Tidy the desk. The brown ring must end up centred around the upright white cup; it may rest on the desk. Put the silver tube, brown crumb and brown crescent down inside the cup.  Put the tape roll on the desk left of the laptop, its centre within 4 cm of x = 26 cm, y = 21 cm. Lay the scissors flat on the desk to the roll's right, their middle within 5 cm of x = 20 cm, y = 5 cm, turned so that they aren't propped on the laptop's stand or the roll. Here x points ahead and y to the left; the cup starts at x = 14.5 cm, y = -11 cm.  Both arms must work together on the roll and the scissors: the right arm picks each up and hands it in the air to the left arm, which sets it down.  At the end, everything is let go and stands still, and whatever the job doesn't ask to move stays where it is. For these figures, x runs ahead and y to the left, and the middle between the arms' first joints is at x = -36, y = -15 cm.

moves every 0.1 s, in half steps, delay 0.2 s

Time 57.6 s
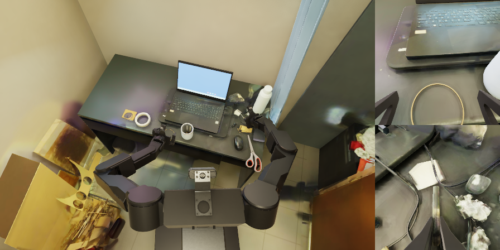C562 R594823435470576558589500545009e613739347 L467815409532548582593499464099e401752328

L494516497
L498508493
L500508494
L500506494
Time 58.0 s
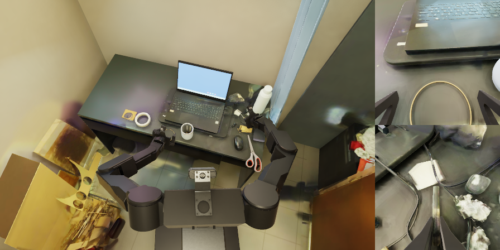C562 R594823435470576558589500545009e613739347 L466817410531548582594500465099e403754329

L500506494
L500506494
L500504497
hold
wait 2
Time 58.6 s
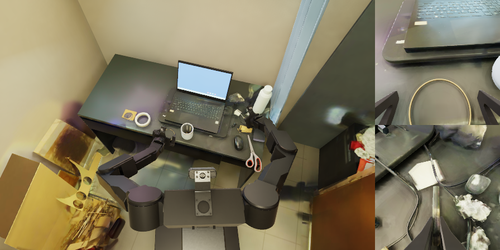C562 R594823435470576558589500545009e613739347 L466818410531548582594500465099e403754328

R499494499
R499488499
R497476500
R500466503
R499450507
R495436511
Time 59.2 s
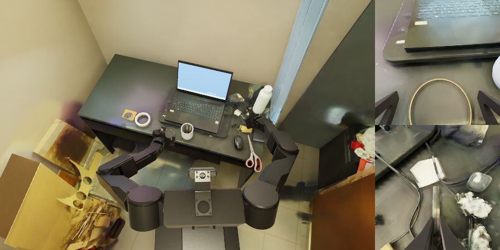C562 R594823433472577557589500545009e615738345 L466818410531548582594500465099e403754328

R476416511500500503500
R458394513497500500500
R412378505494498500500
R380378493489498500500
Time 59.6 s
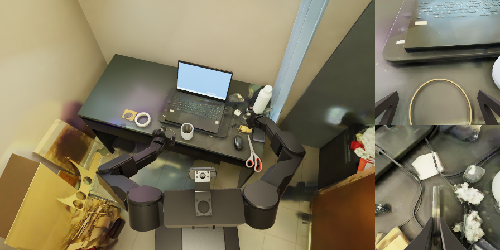C562 R594816430476582552590499543009e620735343 L466818410531548582594500465099e403754328

R350388482483496500500e492480514
R342394480480498498500e471488531
R334402481479496496500
R334404481477496495500
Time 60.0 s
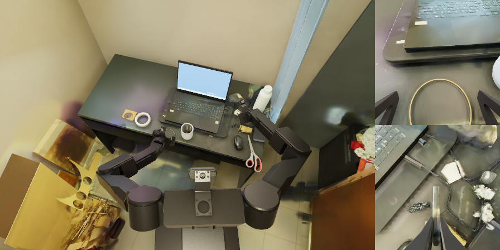C562 R576801424485592536593501536009e619729345 L466818410531548582594500465099e403754328

R344410479476498494500
R351424472470500491500
R352436470470500491500
R354436474471502489500
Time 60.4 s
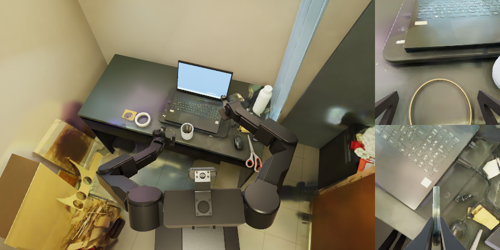C562 R548789417493599513594502533009e604726356 L466818410531548582594500465099e403754328

R361444476471504489500
R366448478474506489500
R371460477477506489500e352416537
R376464482483504486500
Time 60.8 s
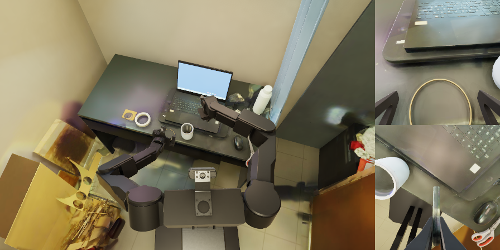C562 R519782407499599488595504531009e579719367 L466818410531548582594500465099e403754328

R404490494490504488500
R425516498493504493500
R466526504494506497500
R493530507499506499500e467498497
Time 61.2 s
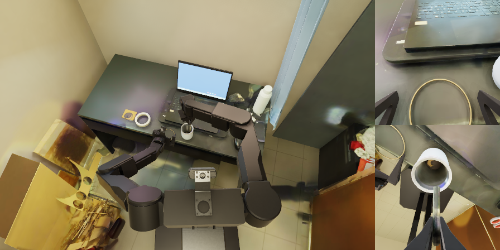C562 R497780402507597477595500530009e556711370 L466818410531548582594500465099e403754328

R503516508e487488499
R508494515
R493480513
R492480512
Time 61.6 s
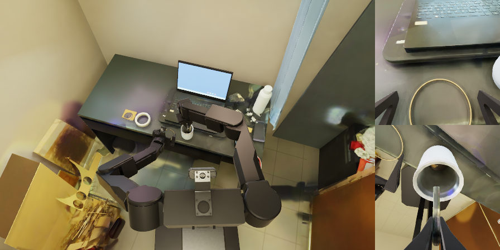C562 R498787401508596473596500528009e550712370 L466818410531548582594500465099e403754328

R492480512
R492480512
R493482510
R497490506
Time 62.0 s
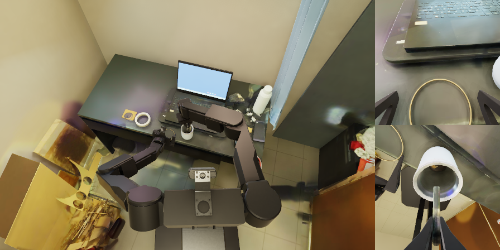C562 R497786401508596475596500528009e550711370 L466818410531548582594500465099e403754328

R497496503
hold
hold
hold
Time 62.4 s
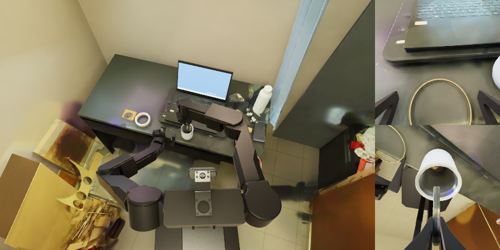C562 R497785402507597475596500528009e549711370 L466818410531548582594500465099e403754328

hold
R500512508
R502524516
R503542511
R507558501e474520495
R507568493494502497500e473524494
R511562497497500494500
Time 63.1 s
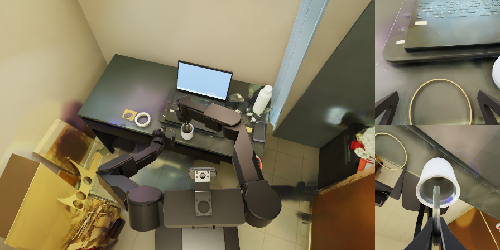C562 R495789405504597477596502528009e546712369 L466818410531548582594500465099e403754328

R510562498
R511566494
R510554493
R507542493
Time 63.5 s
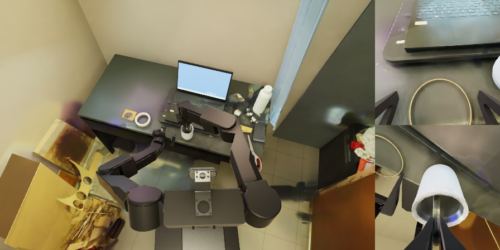C562 R496799405505597476596502528009e543717368 L466818410531548582594500465099e403754328

R508532494
R510532495e483508495
R508526494498500496507e486506495
R510514495500500494507
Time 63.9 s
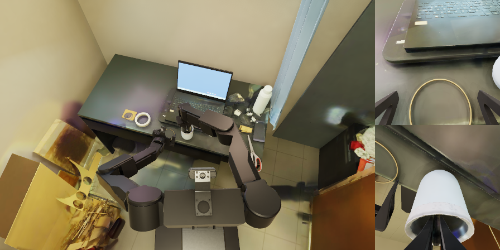C562 R496804405504597476596503527009e540720367 L466818410531548582594500465099e403754328

R504508496499502499506
R504508493
R504508493
R504508493
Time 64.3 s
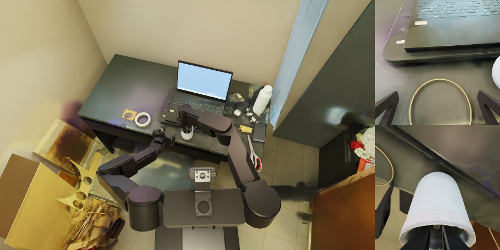C562 R496805405506597477596500528014e539720367 L466818410531548582594500465099e403754328

R503508494
R503506494
R501506496
hold
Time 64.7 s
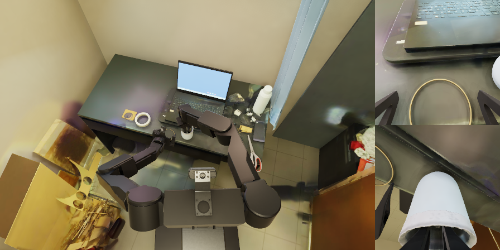C562 R496806405507597476596500528014e539721367 L466818410531548582594500465099e403754328

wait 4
R500498500500500500495 L500510494
R501498499500500500495 L501522490
R501492501500500500494 L501532487
R503488503 L503536489
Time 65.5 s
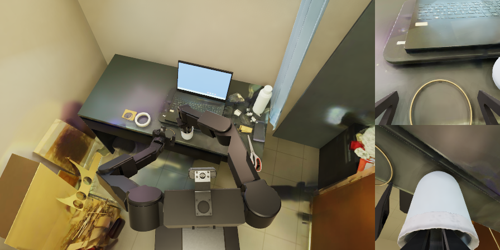C562 R496806405507597476596500528010e539721367 L466818410531547583594501465099e403755328

R500478503 L500530492
R497470500 L500524494
R496454504 L498518493
R496446507e507452507 L501514493
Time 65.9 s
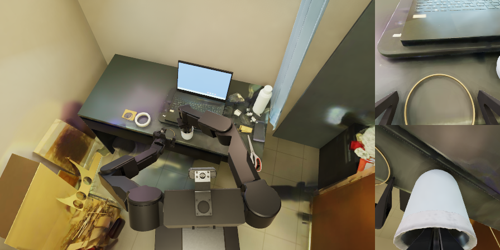C562 R497805404507597475596500527006e540719367 L466822410531547583594500465099e404756328

R497442506e510448507 L503512491499500501495
R505440510507496496500 L503512491499500501495
R525442491510498498500 L504512490497500500492
R542444473514500500500 L501512490497500500492
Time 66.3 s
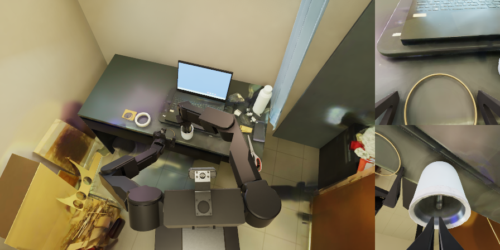C562 R496795405506597475596501526006e545712369 L467823410531547583594500465094e405757328

R572456444520500502506 L500510492497500500492
R583470424526498505506 L496510493499500501492
R593486401527496506526 L493510493499500501492
R600492394533498506523e664534478 L493510493497500503492
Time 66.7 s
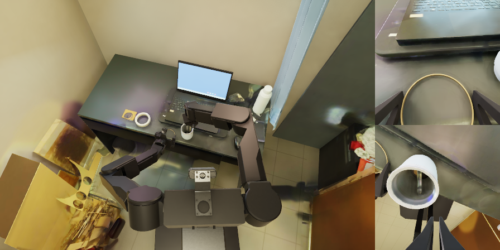C562 R510789400506599490598496520010e563706370 L468823409532546583593500464083e405757328

R605500392537500507540e660562464 L494510495496500502492
R603516385540500507528 L497510494497500500495
R600520385540500507540 L497508494499500501495
R592514391540500510526 L497508494499500501506
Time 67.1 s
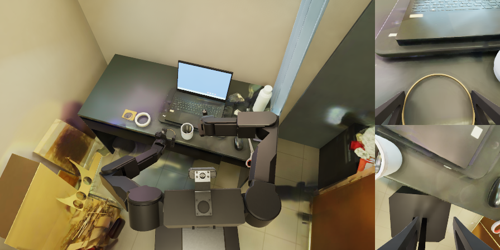C562 R533790386507598519599491511056e591714364 L468823409532546583593500464081e405757328

R591516404540500513532 L497508494
R549510434521500506519 L497510494
R560510436523508502511e560498454 L497510494
R563492469551508504500e567524432 L497510494
